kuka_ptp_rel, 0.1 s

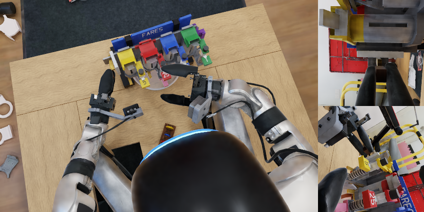R joints -23 -28 7 12 -27 -48 20, 285 -55 376, 54 83 -8, 46 -21 86, 85. L joints -49 43 -55 34 40 -7 36, 379 68 324, 83 -55 4, 4 0 -100, 12. Camera 118 34 942, 21 -9 -97, -38 -92 0

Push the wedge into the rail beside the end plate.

R: GRIP(84.6)
L: PTP_REL {A1 -0.71, A2 -0.45, A3 -0.05, A4 1.26, A5 -0.05, A6 -0.63, A7 0.04}
L: GRIP(0.0)
